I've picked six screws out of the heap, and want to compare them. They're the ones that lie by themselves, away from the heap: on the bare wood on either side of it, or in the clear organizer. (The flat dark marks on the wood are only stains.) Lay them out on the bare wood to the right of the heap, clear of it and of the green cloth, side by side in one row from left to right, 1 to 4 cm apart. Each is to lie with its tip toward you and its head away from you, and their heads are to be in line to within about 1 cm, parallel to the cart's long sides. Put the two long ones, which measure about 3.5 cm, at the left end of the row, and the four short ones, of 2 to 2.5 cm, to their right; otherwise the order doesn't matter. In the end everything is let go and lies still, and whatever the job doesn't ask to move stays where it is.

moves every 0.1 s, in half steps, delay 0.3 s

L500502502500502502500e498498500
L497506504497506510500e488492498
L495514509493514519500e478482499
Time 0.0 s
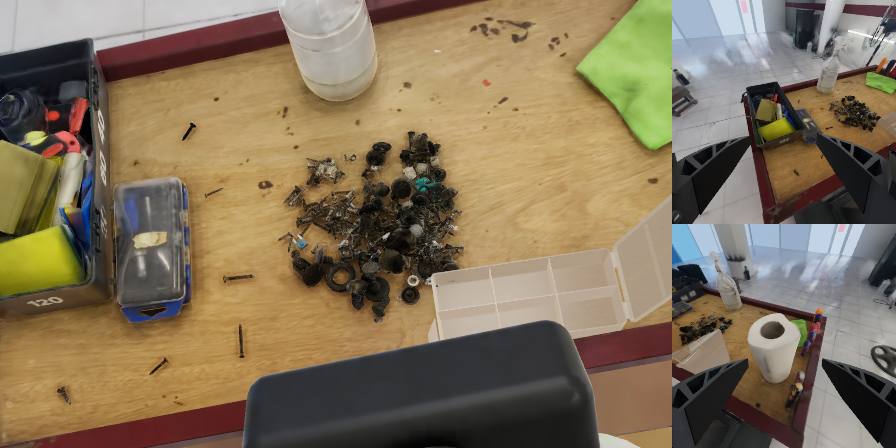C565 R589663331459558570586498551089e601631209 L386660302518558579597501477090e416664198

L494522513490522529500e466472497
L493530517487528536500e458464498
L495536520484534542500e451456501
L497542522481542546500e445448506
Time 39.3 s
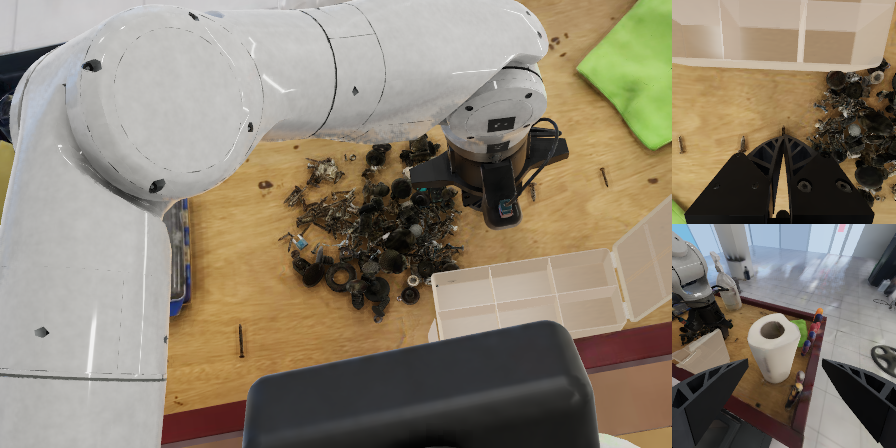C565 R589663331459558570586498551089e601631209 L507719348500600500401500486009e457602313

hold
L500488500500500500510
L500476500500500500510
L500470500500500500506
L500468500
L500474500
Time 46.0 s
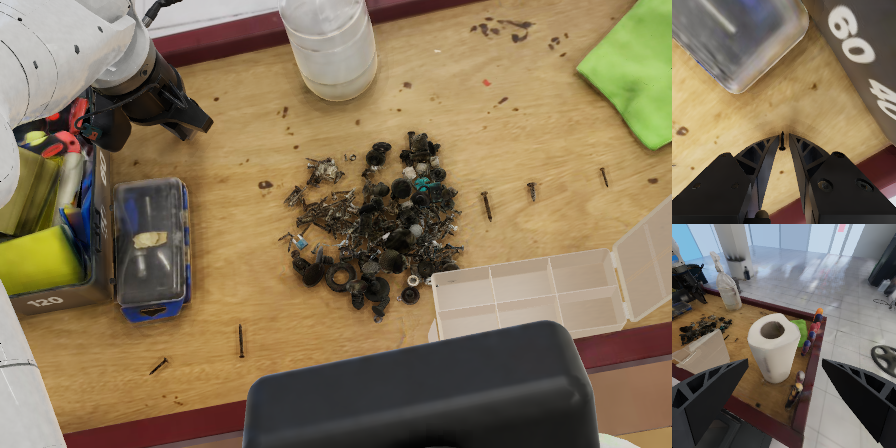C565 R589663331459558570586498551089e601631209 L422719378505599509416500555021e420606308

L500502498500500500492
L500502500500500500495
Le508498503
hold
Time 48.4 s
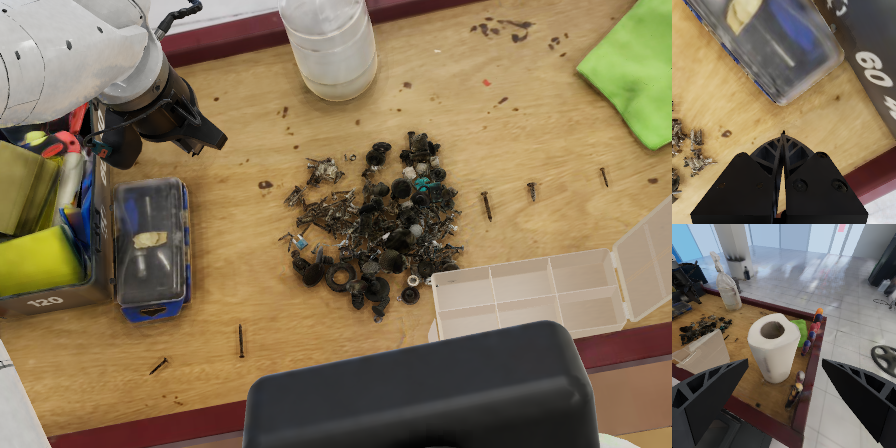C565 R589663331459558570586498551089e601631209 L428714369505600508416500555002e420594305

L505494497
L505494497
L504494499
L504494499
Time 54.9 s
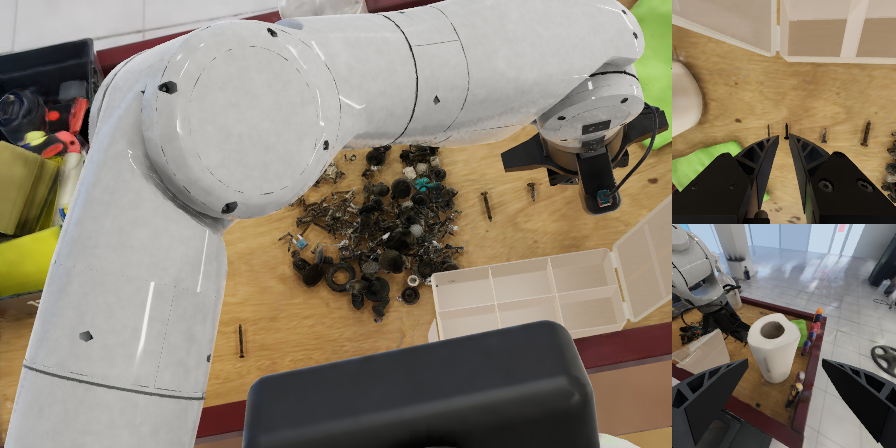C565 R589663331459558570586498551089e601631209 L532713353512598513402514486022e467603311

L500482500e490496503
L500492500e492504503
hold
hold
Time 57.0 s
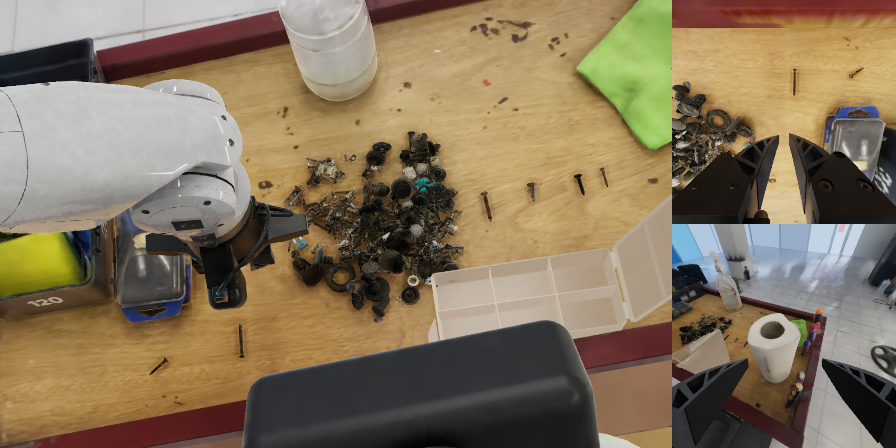C565 R589663331459558570586498551089e601631209 L443709328493600504401493489022e410582293

L501498482e488502488
hold
hold
hold
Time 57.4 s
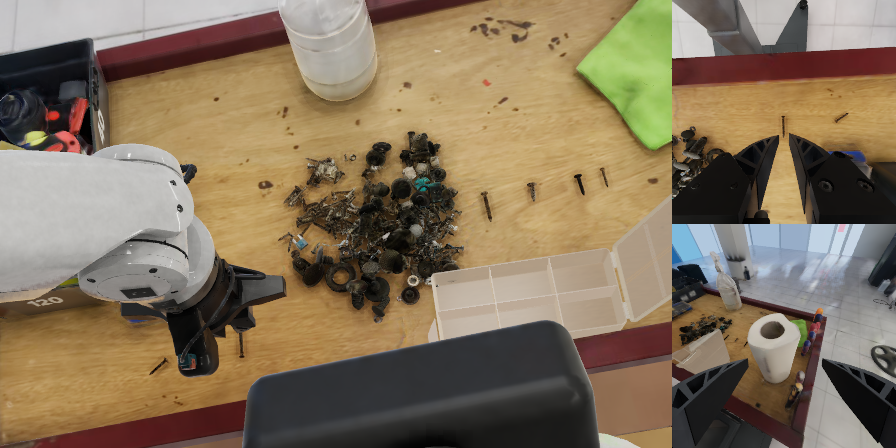C565 R589663331459558570586498551089e601631209 L441709315500600500401500490022e401582285

hold
L500508500
L500514498498498500500
L501524496
L500528500
L500532500
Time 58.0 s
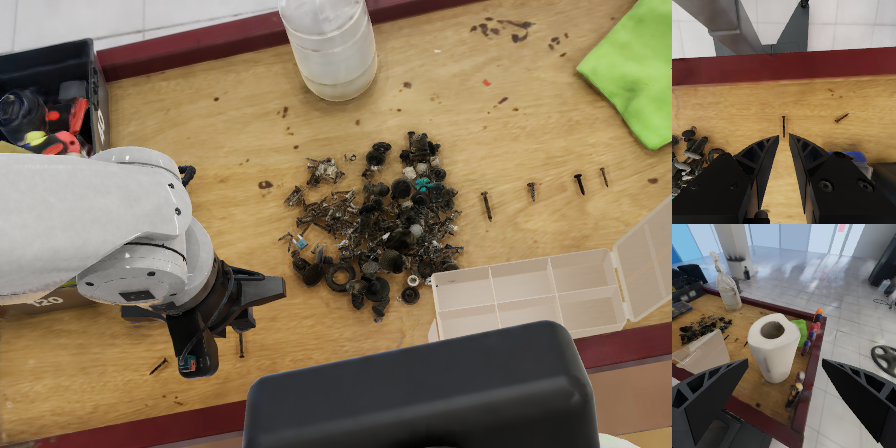C565 R589663331459558570586498551089e601631209 L441710315500600500401500490022e400582285

L500530500
L500524498
L502518498
L502514500
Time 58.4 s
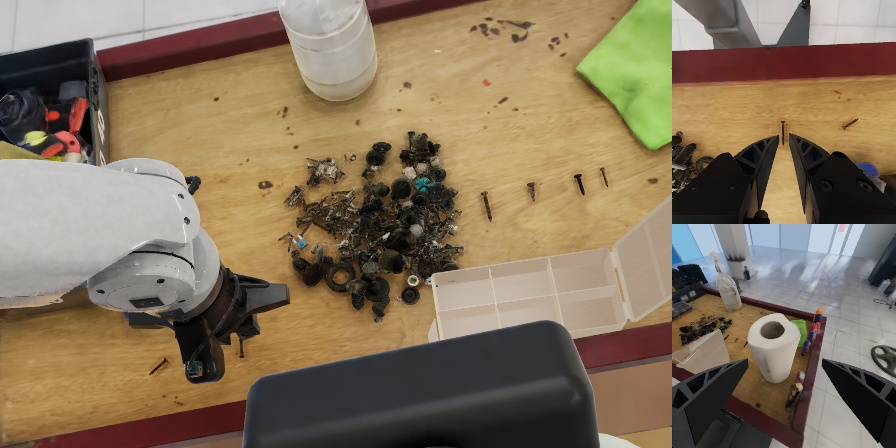C565 R589663331459558570586498551089e601631209 L441715314500600500401500489022e401585288

L502508502
L500504502
L502502502
L502502502
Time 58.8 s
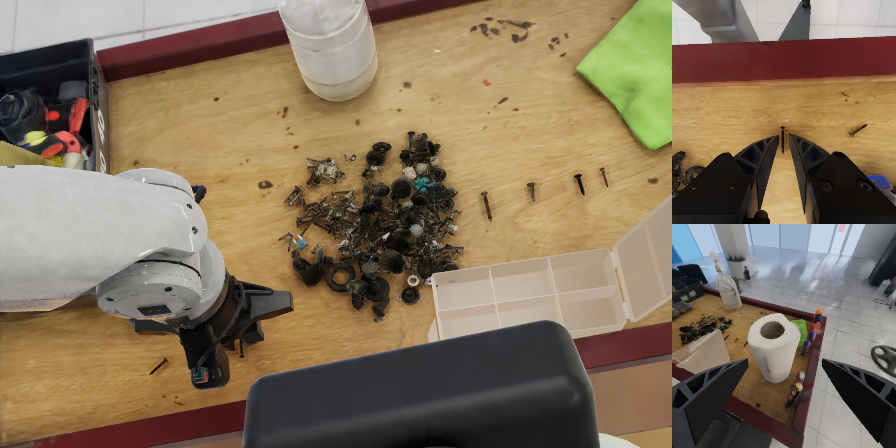C565 R589663331459558570586498551089e601631209 L441719314500600499401500489022e401588290

L502502502500500500494
L500502502500500500494
L500502500500500500489
L498502500500500500490
L498502500500500500492
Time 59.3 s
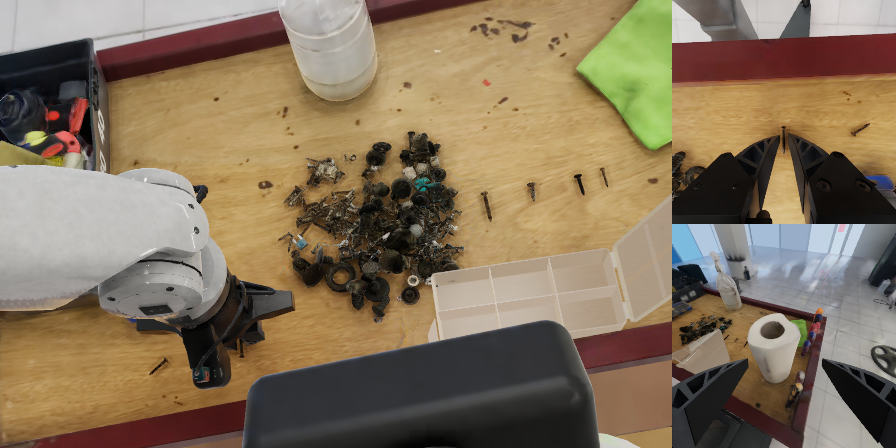C565 R589663331459558570586498551089e601631209 L441719314500600499401500489019e402588290

L498502500500500502495
L498502500500500502495
L496502497
L496502497
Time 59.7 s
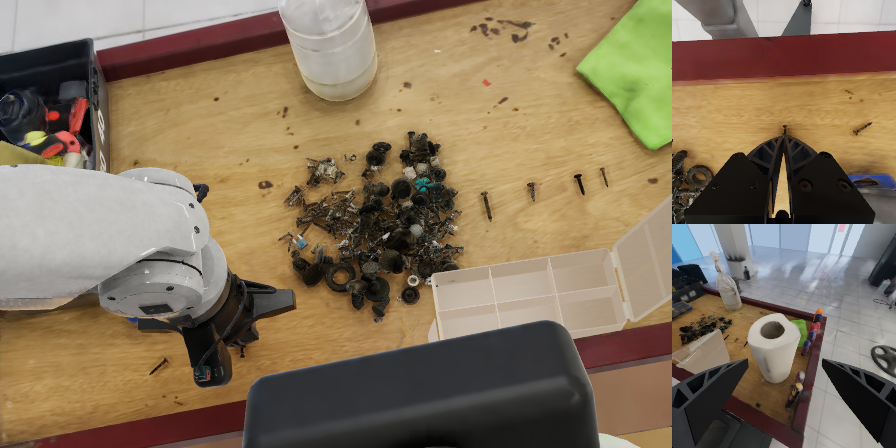C565 R589663331459558570586498551089e601631209 L442719315501600500401501489005e402588290

L496502499
L496502499
L496490497500500500504
L496478497
L500468500
L501466504
L502466502
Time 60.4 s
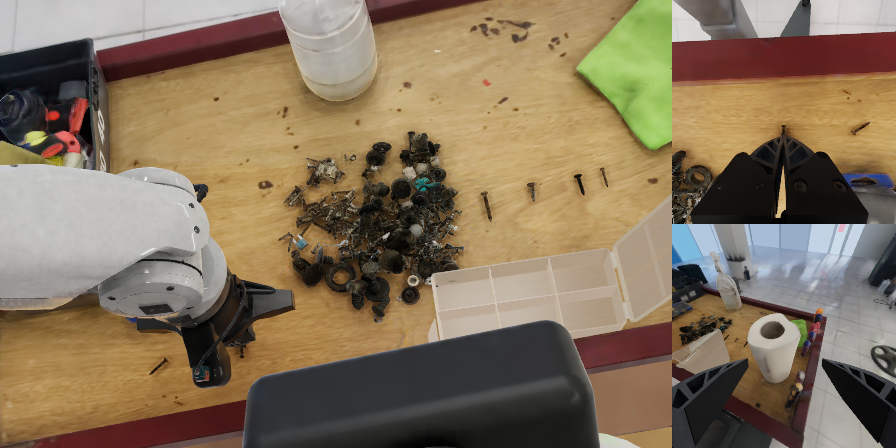C565 R589663331459558570586498551089e601631209 L441718314500600500401500489002e402587290

L502466502
L504470503
L502482502500546500500
L502492500500594500500
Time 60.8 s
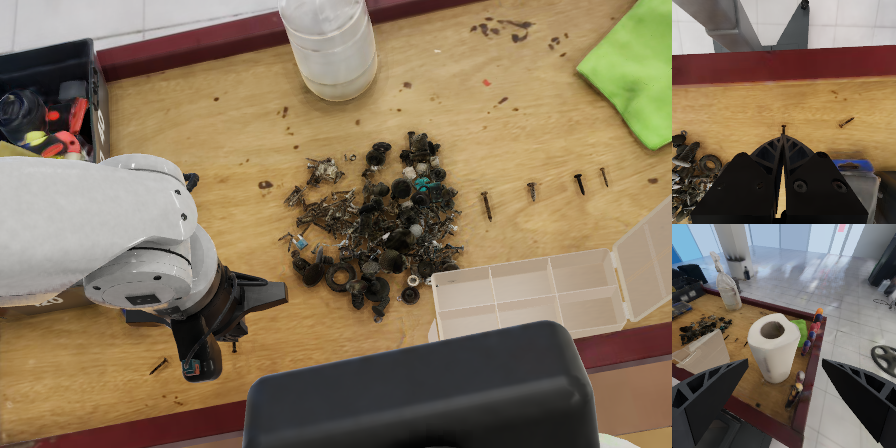C565 R589663331459558570586498551089e601631209 L441712314500600500401500489002e401584287

L502496502502610500500
L502498500500610500500
L504498499500610498500
L504498499500612498500
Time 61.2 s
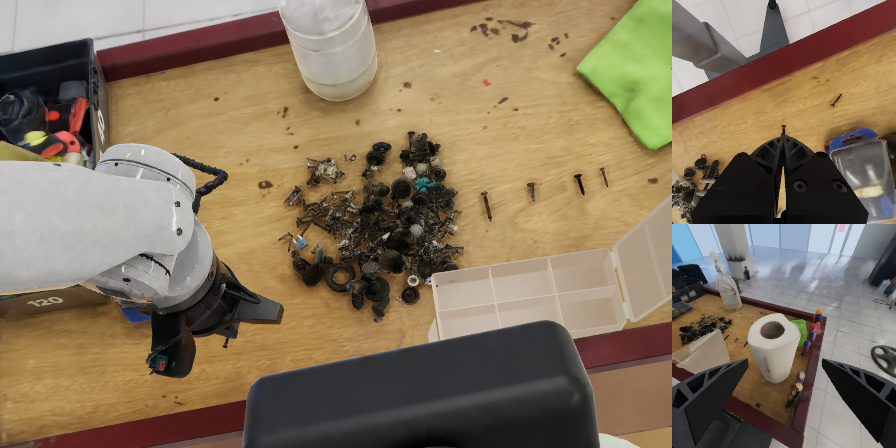C565 R589663331459558570586498551089e601631209 L441710315500600500406500533002e401581285

L500498498500570500500
L496498497498530502500e514488504
L500496500500508502500
L502496502
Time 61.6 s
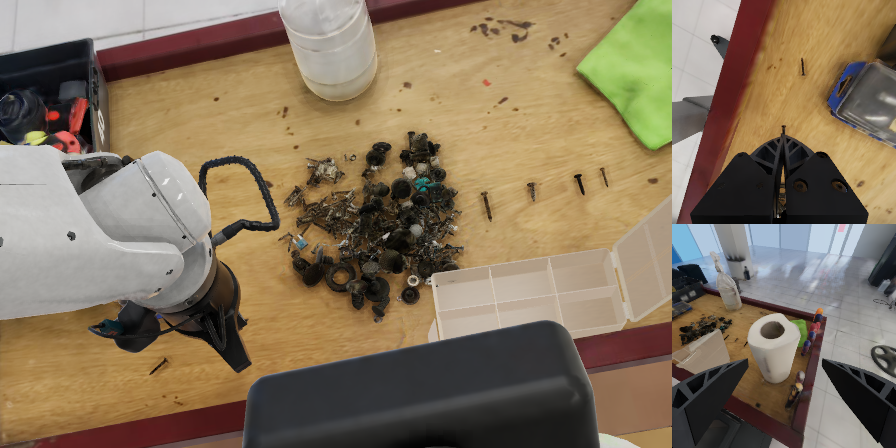C565 R589663331459558570586498551089e601631209 L441710315501600500450500587002e400582285

hold
hold
hold
hold
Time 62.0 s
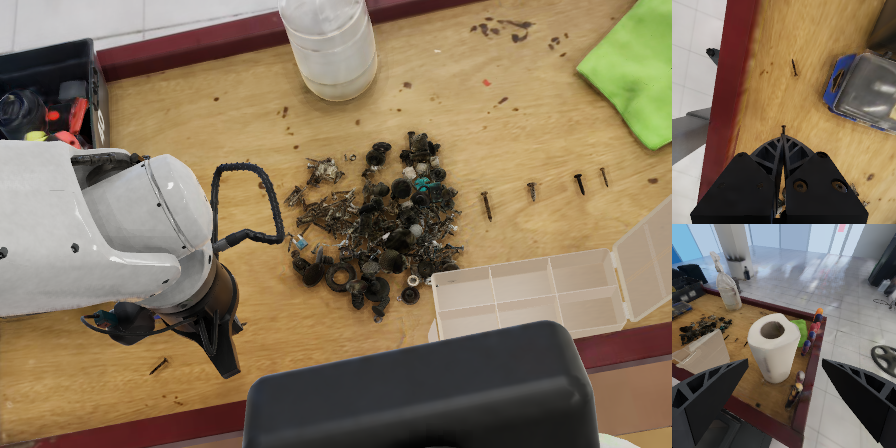C565 R589663331459558570586498551089e601631209 L441710314500600500458500591002e402581285

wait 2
L505500511502502498500e504500503
L514500542507512497500e518498515
L531500581515526494500e538496532
L555498611519542493500e556496546
L582496621519556493500e575502557
L610494621519572493500e592506564
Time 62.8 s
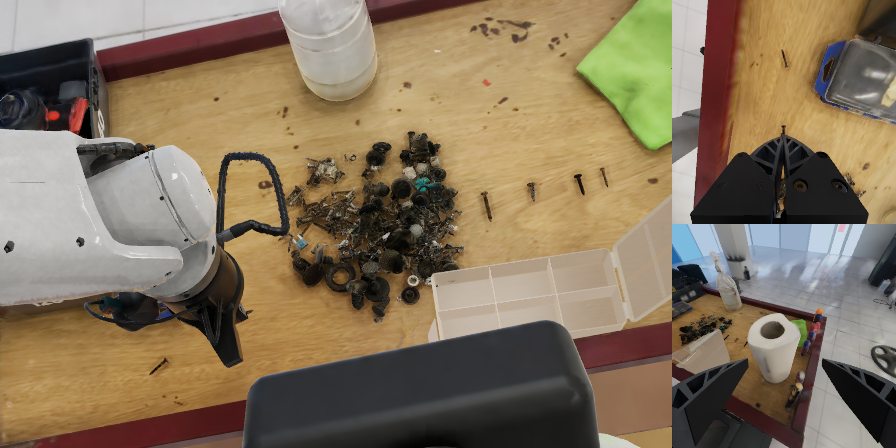C565 R589663331459558570586498551089e601631209 L443709320502600504464497593002e405580288

L635498602515584494500e604514563
L651502574508594499500e615524559
L656508542503600505500e622532552
L651512516501602510500e623538542
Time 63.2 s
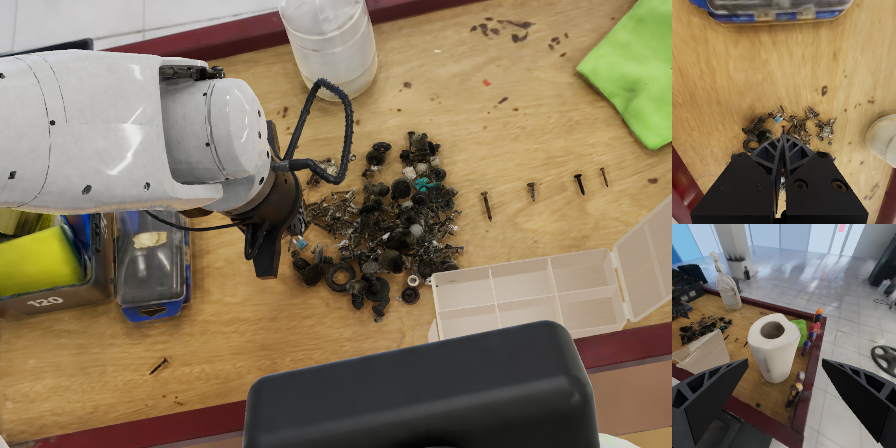C565 R589663331459558570586498551089e601631209 L462708344513598515507484599002e420580298

L636516497499598518500e619542529
L617516486499592520500e611544518
L597514484501580520500e598540508
L575510486503564521500e581536501
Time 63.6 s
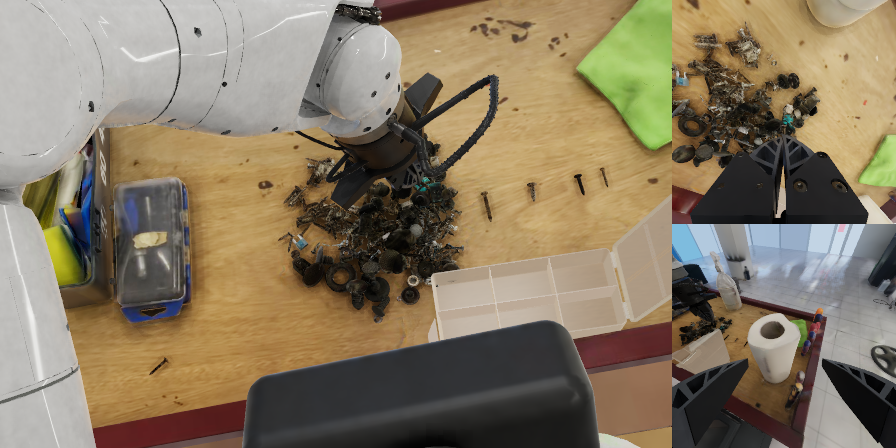C565 R589663331459558570586498551089e601631209 L492708352516599505571485569002e443586307

L556506488502548516500e561528499
L535504493501528510500e537518497
L514502500499510504500e514508498
hold
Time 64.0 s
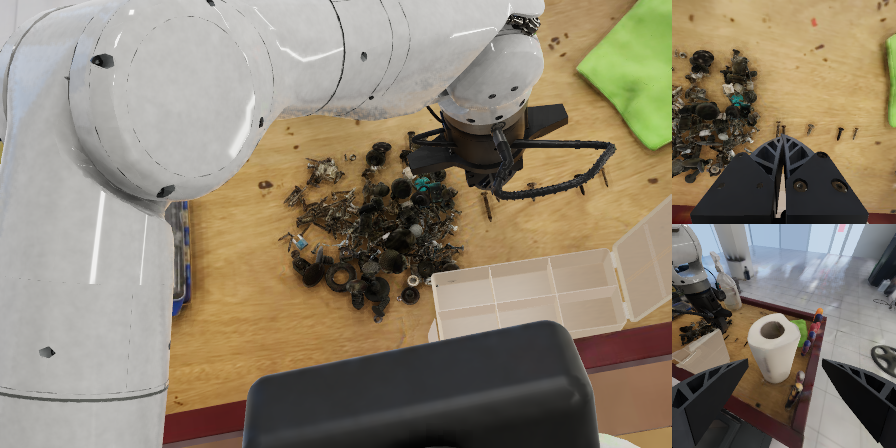C565 R589663331459558570586498551089e601631209 L510710349503600500597497522002e461593309

hold
hold
hold
L498512500
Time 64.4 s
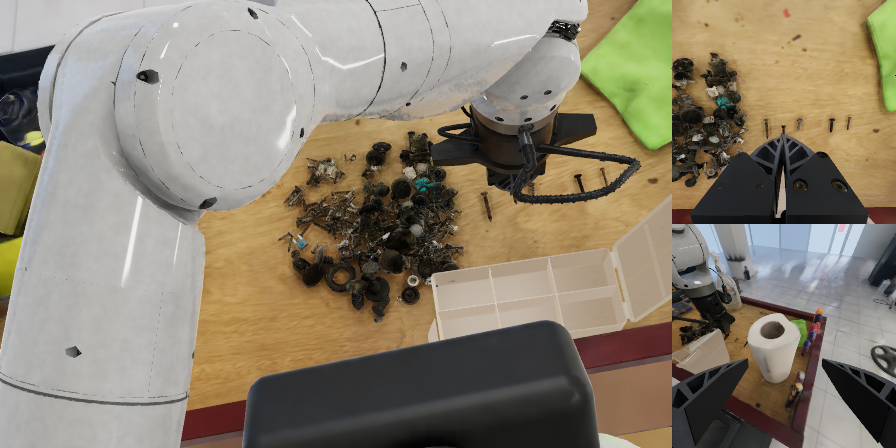C565 R589663331459558570586498551089e601631209 L513710349500600500599500514002e465595309

L496524499
L498532500
L498530500e486530512
L498528500e484530512
L503520496
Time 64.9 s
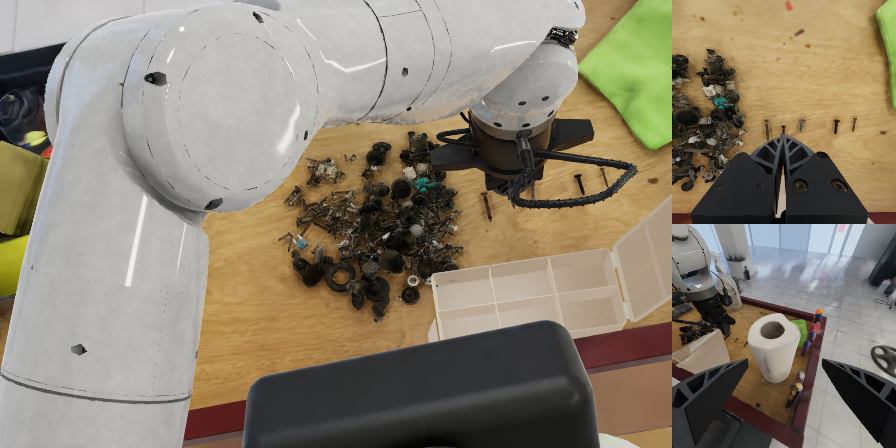C565 R589663331459558570586498551089e601631209 L513713349500600499599500514002e465597310

L502514500
L500508502
L500506502
L500502502502500500514
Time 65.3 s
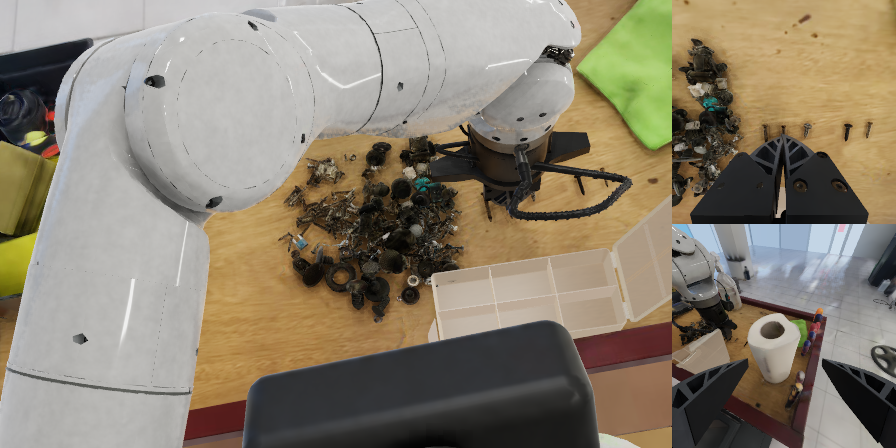C565 R589663331459558570586498551089e601631209 L512718348500600499599500514002e464602311

L500500502502500500512
L500500502500500500508e493504503
Le493506503
hold
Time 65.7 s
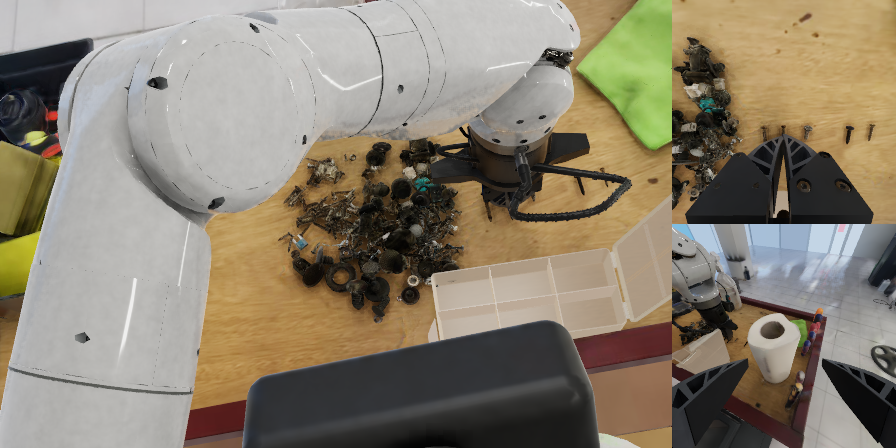C565 R589663331459558570586498551089e601631209 L512719348500600500599500514009e464603311

hold
L500488500500500500510
L500476500500500500510
L500468502500500500506
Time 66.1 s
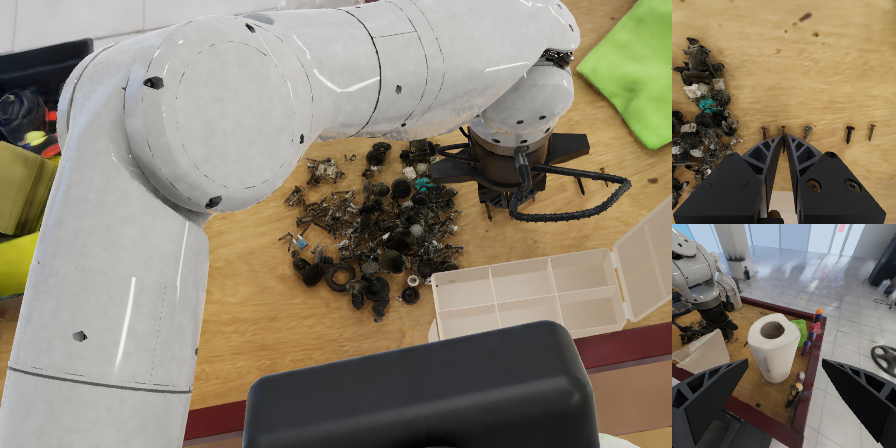C565 R589663331459558570586498551089e601631209 L512719348500600500599500514013e463603311

L500468502
L500468500
L500468500
L500472500e482488501
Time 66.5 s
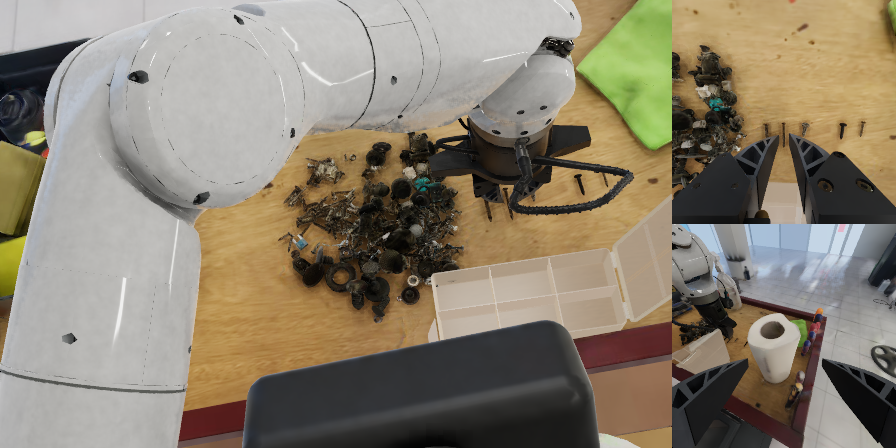C565 R589663331459558570586498551089e601631209 L512715349500600500599500514022e462600311

L500484500e484498502
L502496500
hold
hold
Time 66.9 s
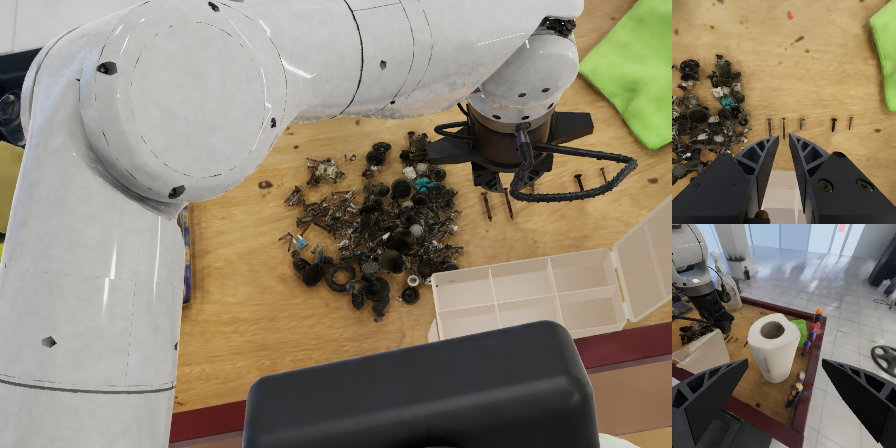C565 R589663331459558570586498551089e601631209 L512709349500600500599500514022e461597311

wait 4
L488500502500496500500e492494499
L454500508500484498500e474482498
L407500515498466498500e450464497
L355496522497446495500e427450490
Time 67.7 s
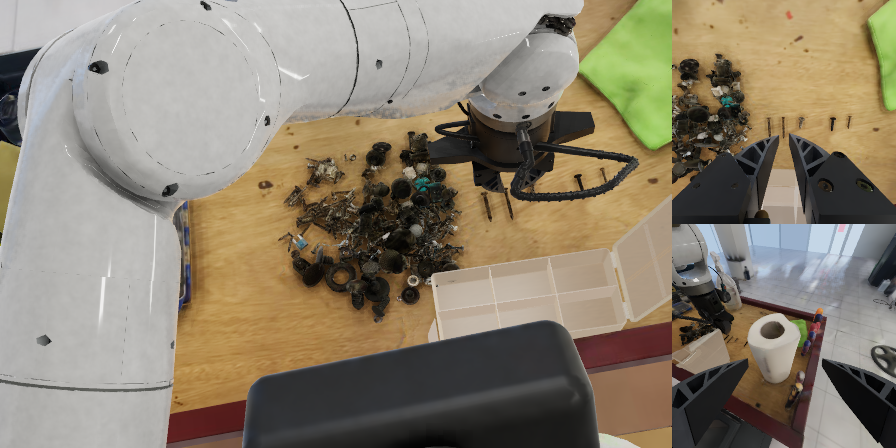C565 R589663331459558570586498551089e601631209 L512709349500600499599500514022e459597311

L321490521499430494500e406438478
L292484511501414492500e392432464
L281480491502402488500e382430449
L276480468504392486500e376434432
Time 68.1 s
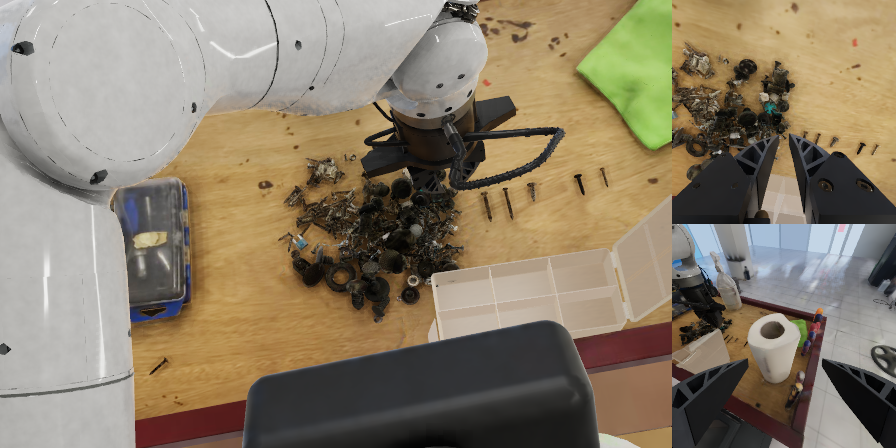C565 R589663331459558570586498551089e601631209 L492709351504600498591497542022e449590309

L290484442504386484500e376442418
L315492411502384484500e382454406
L348502387498388486500e391468402
L393510374494398485500e403484401
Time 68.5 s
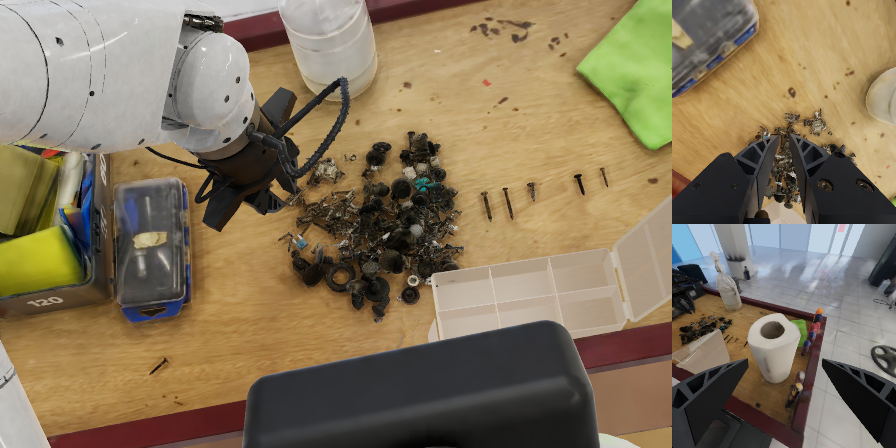C565 R589663331459558570586498551089e601631209 L450707348512599506540490591022e426578299

L436516372492412485500e418496409
L468518382490428484500e436504422
L491516408490448488500e454508441
L500510445495470493500e473506464
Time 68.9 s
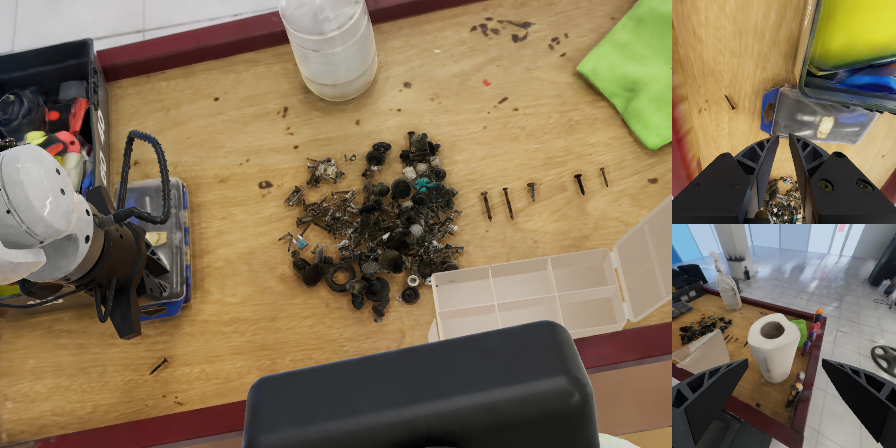C565 R589663331459558570586498551089e601631209 L422708325513598514464492593022e406573281

L505502479499488496500e490502484
L503500494
hold
hold
